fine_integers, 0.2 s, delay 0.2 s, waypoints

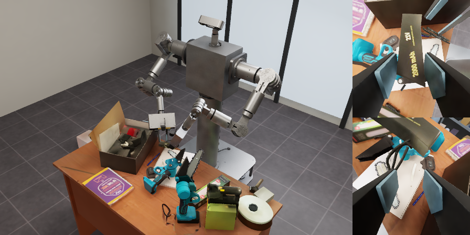R 436 -8 152, 44 51 -74, 80 -60 6, 36. L 464 95 188, 13 -44 -89, -95 -31 1, 37. Camera 1501 1045 1330, -62 -55 -56, -67 75 0
43634,-766,15194,-23980,-12337,-9680,3606,46378,9458,18798,22676,-16443,5400,3695

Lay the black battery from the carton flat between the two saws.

47372,2015,6754,-25710,-9825,-9387,3646,52002,16838,16534,27825,-8487,6834,0
